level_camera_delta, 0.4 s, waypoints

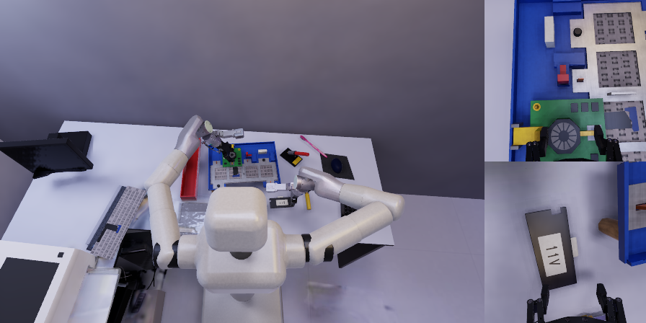R 245 1238 529, -6 98 18, 7 -17 98, 63. L -57 1171 738, 50 86 3, 6 0 -100, 62. Camera 1288, 0 86 51, 100 0 0

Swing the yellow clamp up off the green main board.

R513474544522541517487 L500492511505500501501
